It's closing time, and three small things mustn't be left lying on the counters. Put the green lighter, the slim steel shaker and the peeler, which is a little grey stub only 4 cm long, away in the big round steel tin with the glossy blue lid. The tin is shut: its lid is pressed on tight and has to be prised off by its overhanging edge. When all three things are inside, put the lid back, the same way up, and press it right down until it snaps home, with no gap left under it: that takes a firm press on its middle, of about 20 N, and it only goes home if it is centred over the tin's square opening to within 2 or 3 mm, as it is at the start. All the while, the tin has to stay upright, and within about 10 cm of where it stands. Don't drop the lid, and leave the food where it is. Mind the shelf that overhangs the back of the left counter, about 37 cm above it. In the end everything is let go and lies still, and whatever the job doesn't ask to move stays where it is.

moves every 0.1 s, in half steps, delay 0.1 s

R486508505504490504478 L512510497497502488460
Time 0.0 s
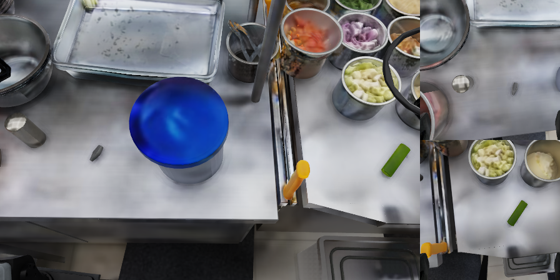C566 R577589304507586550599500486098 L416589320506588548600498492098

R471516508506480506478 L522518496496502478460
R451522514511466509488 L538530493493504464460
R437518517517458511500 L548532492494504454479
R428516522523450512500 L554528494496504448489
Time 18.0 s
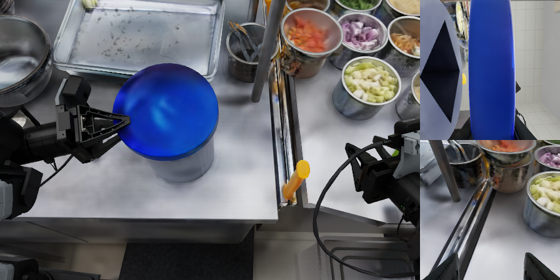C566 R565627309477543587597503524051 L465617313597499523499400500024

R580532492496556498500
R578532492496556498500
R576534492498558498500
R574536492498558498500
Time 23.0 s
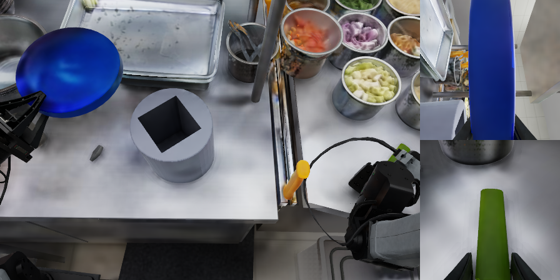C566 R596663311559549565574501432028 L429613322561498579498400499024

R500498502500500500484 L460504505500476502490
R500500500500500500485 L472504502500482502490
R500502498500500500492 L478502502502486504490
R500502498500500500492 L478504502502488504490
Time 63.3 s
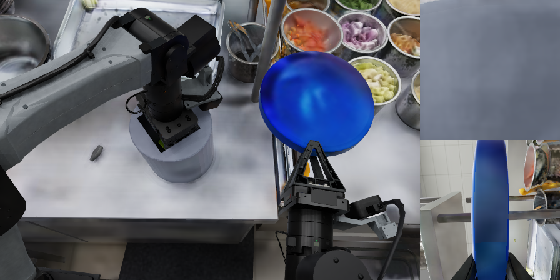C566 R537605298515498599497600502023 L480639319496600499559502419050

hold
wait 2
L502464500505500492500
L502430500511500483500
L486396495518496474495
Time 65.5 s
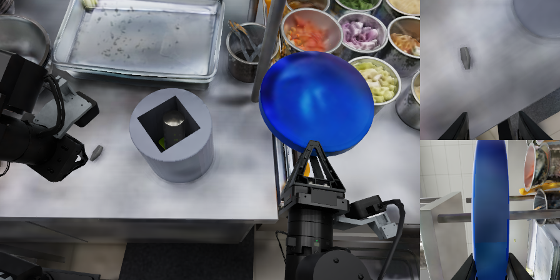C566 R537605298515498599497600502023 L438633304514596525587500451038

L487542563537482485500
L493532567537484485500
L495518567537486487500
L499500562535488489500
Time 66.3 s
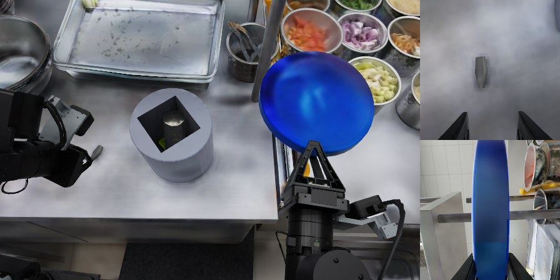C566 R537605298515498599497600502023 L435647309516591537592499461038

L495496541522492494500
L495494539522492494500
L495494539522492494500
L495494539520492494500
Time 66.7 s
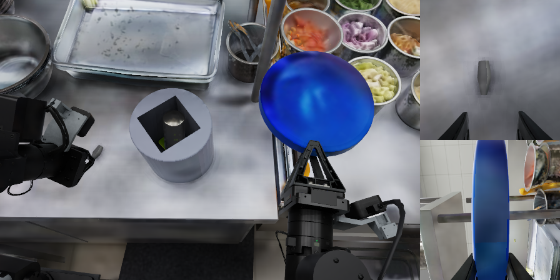C566 R537605298515498599497600502023 L435650311516590540593499464038

L497488536520494494500
L497482534518494497500
L499480532518496497500
L498478530518496497500
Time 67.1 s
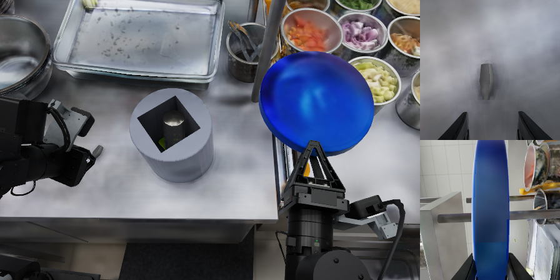C566 R537605298515498599497600502023 L434652312516590541594499465038

L498480528518498497500
L498480526516498497500
L498482522514498497500
L499484518512498499500
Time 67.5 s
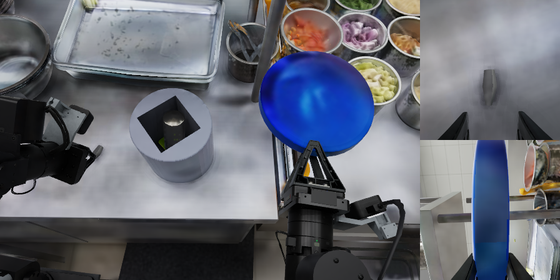C566 R537605298515498599497600502023 L434651313517588544594499466038

L501488512508500499500
L500494506
hold
hold
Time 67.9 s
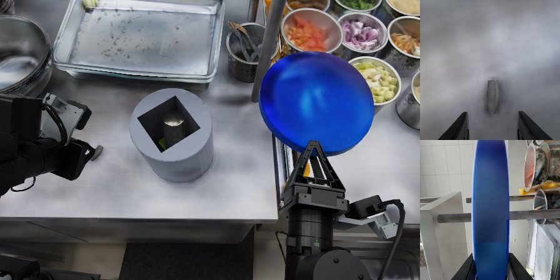C566 R537605298515498599497600502023 L434649315517586548594500466038

hold
L502522504498502500500
L505540510498504500500
L505546510498506500500
L507542511500506500500
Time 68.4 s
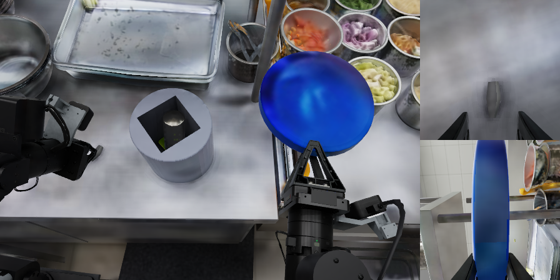C566 R537605298515498599497600502023 L435653316517587547594499466038

L507530515504506500500
L507524517506506500500
L507524513504506500500
L507520511504506500500
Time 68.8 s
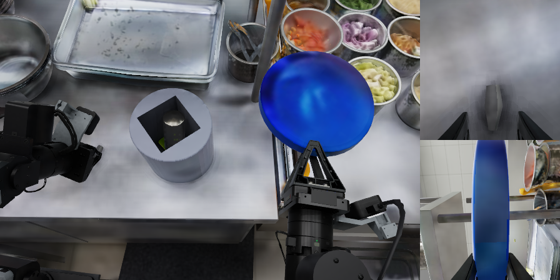C566 R537605298515498599497600502023 L435658317518587546594499465038

L505518510502506500500
L505520508
L504520506
L502520502
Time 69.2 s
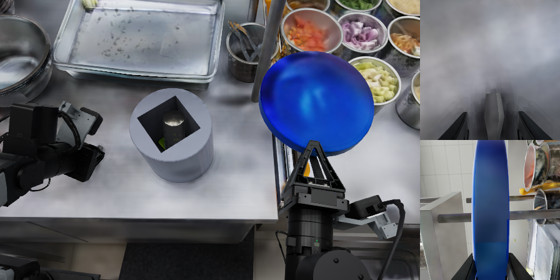C566 R537605298515498599497600502023 L435661318519586547593499464038

L502512502
L502508502
L502506500500504500495
L502506498498504500495
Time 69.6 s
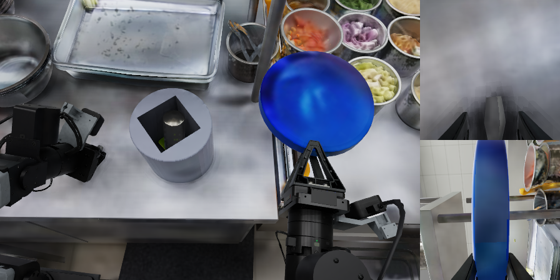C566 R537605298515498599497600502023 L436662319519586548593500464037

L502508496498504500490
L502508496498502502490
L500506496498502502490
L500504498498502502490
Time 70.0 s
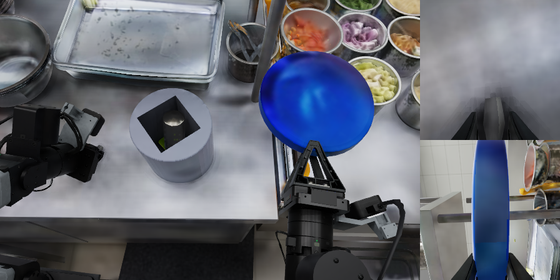C566 R537605298515498599497600502023 L436663318519586547593499463024

L500502498500500500490
L500502500500500500491
L500500500500500500492
L500500500500500500495
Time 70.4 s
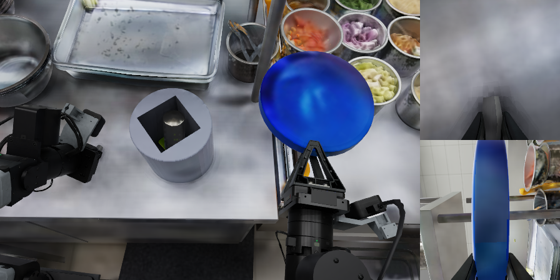C566 R537605298515498599497600502023 L436663318519586547593500463015

L500500498500500500495
L500500500500500500505
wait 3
L502468496
L502436494
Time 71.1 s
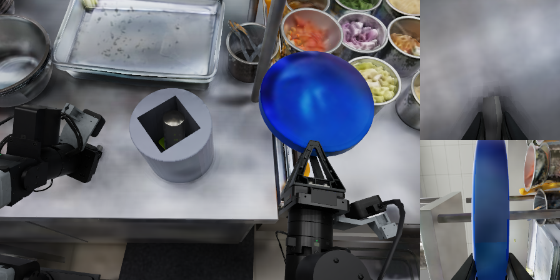C566 R537605298515498599497600502023 L436663318519586547593500463015

L505394488496500502500
L509362487494500502500
L514356469488502505500
L512370445479500508500
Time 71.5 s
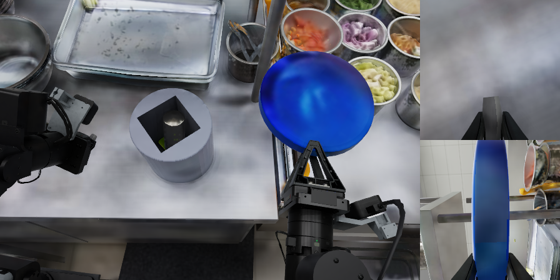C566 R537605298515498599497600502023 L437646319520585549592501461015

L519386430469498511500
L526392430465498513500
L544418446467496513500
L551446462469494513500
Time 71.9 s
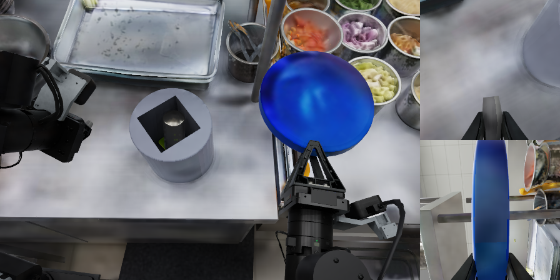C566 R537605298515498599497600502023 L446622314521589541590499456015

L554470472471492514500
L555484488475490512500
L560486501483488511500
L565490511487488509500
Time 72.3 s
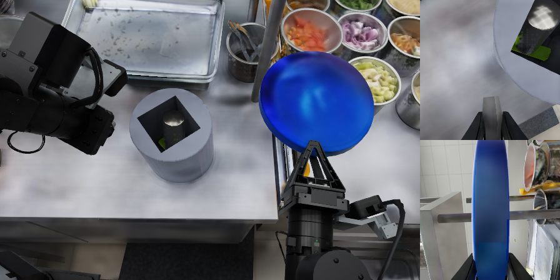C566 R537605298515498599497600502023 L456620312517594529589498454015

L541490507493490507500
L541490511494490506500
L541490513494492506500
L554488518494494506500
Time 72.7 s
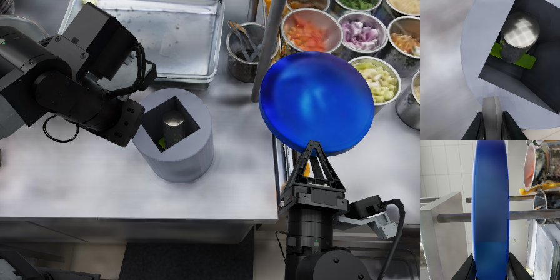C566 R537605298515498599497600502023 L466621314514596524590498456015

L547494514494494506500
L527492506496494506500
L518490503498494506500
L516488503498494506500
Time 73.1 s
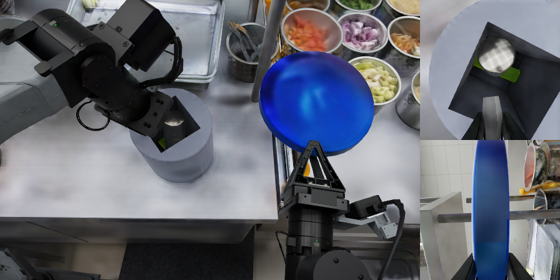C566 R537605298515498599497600502023 L475622317513597521589497455015

L516488505498494506500
L514492505498496506500
L510492503498496506500
L510492501498496506500
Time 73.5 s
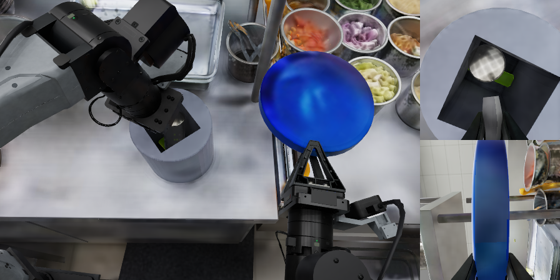C566 R537605298515498599497600502023 L478622318513597520590497456015

L512490501498496504500
L510490501500496504500
L504490500500496504500
L500490498500496504500
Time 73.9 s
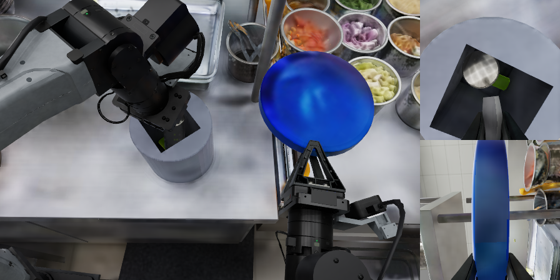C566 R537605298515498599497600502023 L481622319512597519590497456015

L498490498500496504500
L496490498500496504500
L496490498
L496492498
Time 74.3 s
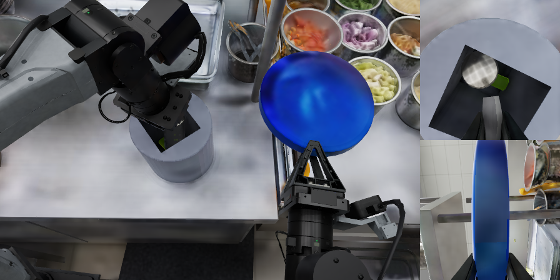C566 R537605298515498599497600502023 L481621319512597519590497457015

L496496498
hold
hold
hold
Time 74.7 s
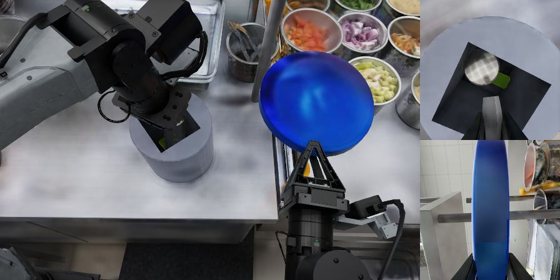C566 R537605298515498599497600502023 L480621319510598519591499458015

hold
hold
L506514520
L507526534
L507530538
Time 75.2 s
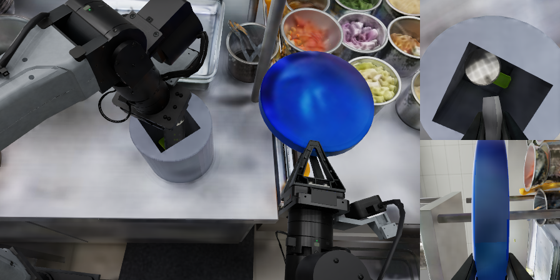C566 R537605298515498599497600502023 L481622319510598518591499458015

L507532536
L505528532
L504528526
L501532518
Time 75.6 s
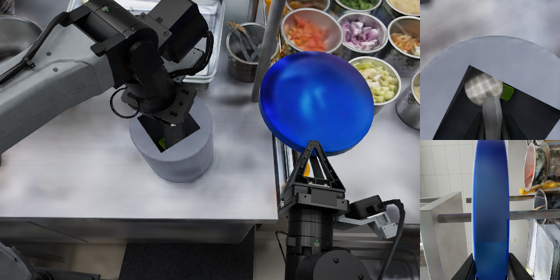C566 R537605298515498599497600502023 L482626323510598519591499458015

L499536512
L497534508
L494532506
L494532506
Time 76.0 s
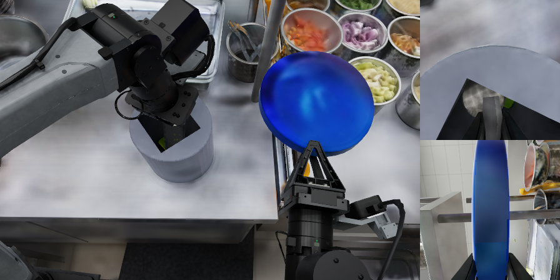C566 R537605298515498599497600502023 L482629324510598519591499458015

L494530506
L496524506
L496518506
L496516506
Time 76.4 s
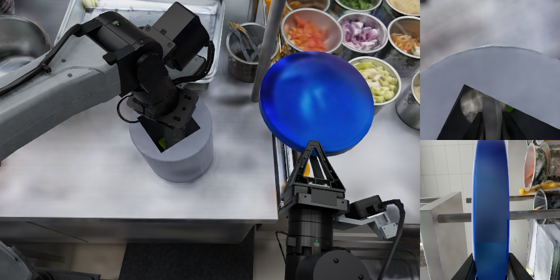C566 R537605298515498599497600502023 L482631324510598519591499458015

L494514504500502500514
L494516502498502500507
L494512502
L496508500
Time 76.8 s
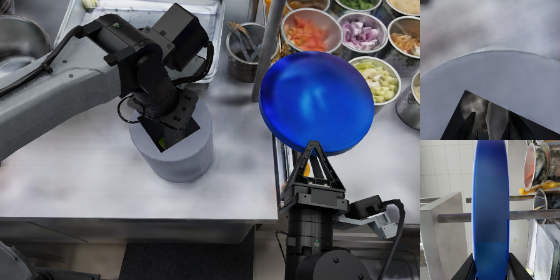C566 R537605298515498599497600502023 L482633325510598520591499458024

L498504500
L500504498
hold
hold
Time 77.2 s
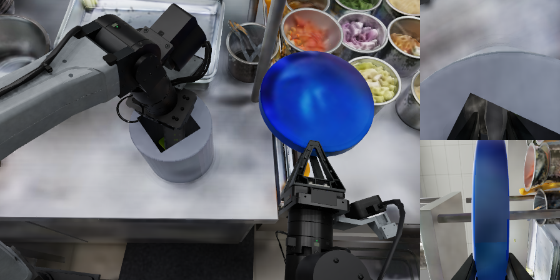C566 R537605298515498599497600502023 L482633325510598520590499457022

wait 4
R478500502500490498490 L500470498
R456502503500482498490 L500440496
R452502504500480500490 L500432498
R438496505502474502490 L477426490
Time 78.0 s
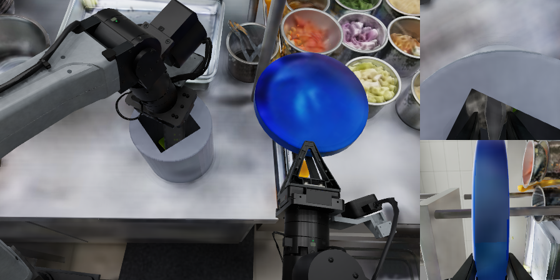C566 R533607298510500599500600500023 L482628326511597520590499457022

R432488505504470506490 L448438474498498502500
R422484506505466508490 L427436466496496504500
R418480507505464510490 L419426460
R416474507507464511490 L416430455500498500500
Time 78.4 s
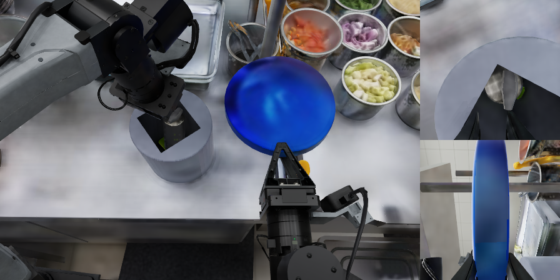C566 R525610299499501600503600499023 L476623325509598518591500459022

R416470507507464513490 L414442453
R434470503507472513490 L435462459
R436468501507472513490 L435468459496502502500
R432466501507470515490 L433466459496500502500
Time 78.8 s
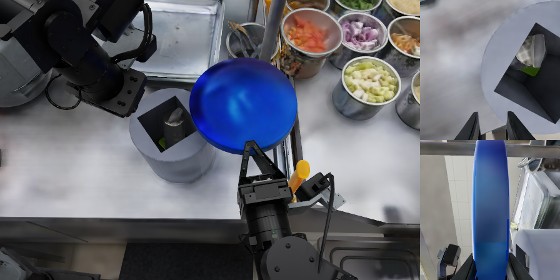C566 R514611301483503598505600498023 L463615320508598519592500461022

R422468504507468513490 L420460454
R436468503507472513490 L437462461
R428468502507468513490 L443462458498502500500
R422468502507466515490 L447468460
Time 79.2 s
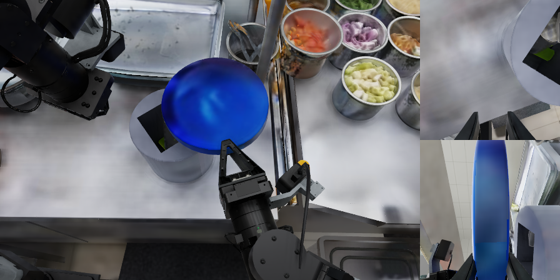C566 R505612302471503596505600498023 L453611317507598519593500464022

R422470504507468513490 L449472464
R434482503507472513490 L467476468
R450486502507478515490 L486482473
R460490503507482515490 L496486480
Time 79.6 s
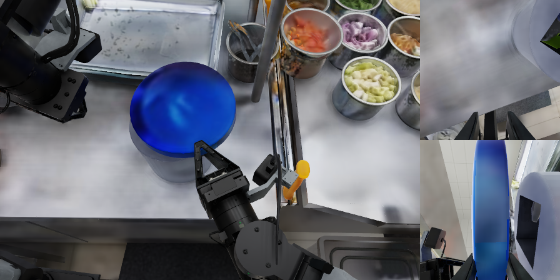C566 R495614302457505590506600498023 L446608315507598517593500464022

R472484504507488517490 L497488484
R484482503507492517490 L497488484
R492482503507496515490 L497488486
R496488504507498513490 L497490488
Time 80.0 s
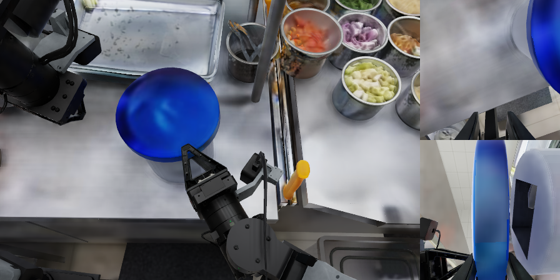C566 R490617302451503587504600498023 L446608313507598516593500463022

R500496504505498512490 L499492492
R502500504505498510490 L500496496
R502500504505498510490
R502494504505500512490
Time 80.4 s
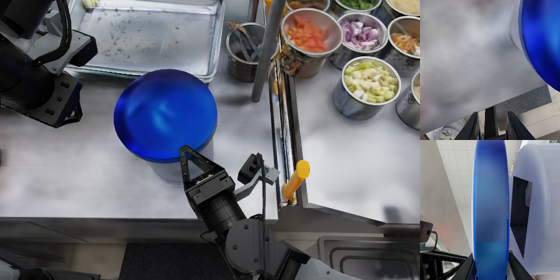C566 R489619302451503587503600499023 L446606312507598517593499462022

R502488502505500510490
R504484502505500510490
R504482502505500510490
R504484502505500510490
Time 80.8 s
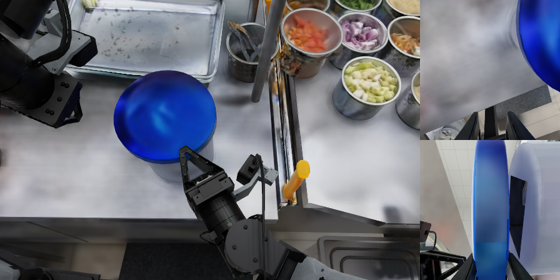C566 R489620302450502587502600499023 L446606312507598517593499462022

R504484502505500508490
R504488502503500508490
R502494502
hold
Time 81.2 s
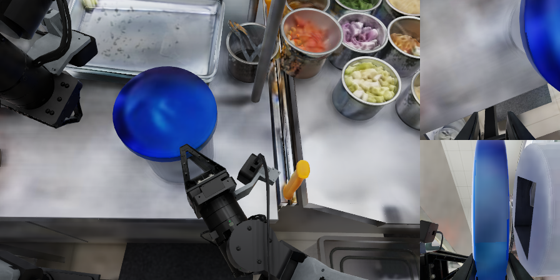C566 R490618302451499587498600501023 L446606312507598517593499462022

hold
hold
hold
hold
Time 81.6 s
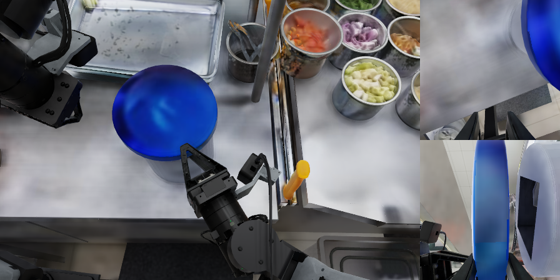C566 R490617302450498587498600501023 L446606312507598517593499462022

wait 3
R500508502
R502516502
R502522502
R500520502
R498514500
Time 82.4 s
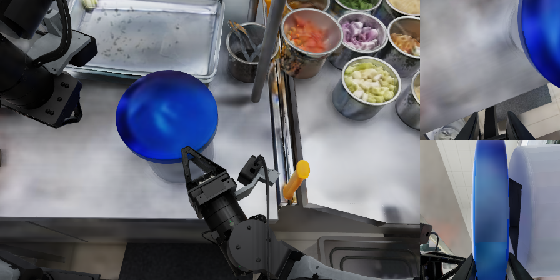C566 R489622303450500587500600500023 L446606312507598517593499462022

R502516502
R502512502502502502490
R502516502500502498490
R502522502498502494490
